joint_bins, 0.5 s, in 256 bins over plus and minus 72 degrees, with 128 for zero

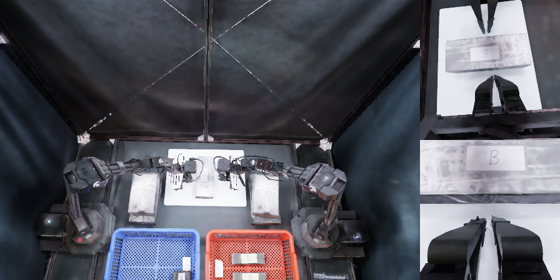R joints -41 17 29 61 25 -92, 232 -72 32, 1 61 -80, 100 -1 1, 0. L joints 39 19 27 -57 26 87, 223 63 25, -2 -59 -81, -100 1 2, 0. Camera -211 -1 1255, 46 -2 -89, 1 -100 3

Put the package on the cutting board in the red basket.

129 130 124 125 128 131 0 128 129 125 130 129 126 3
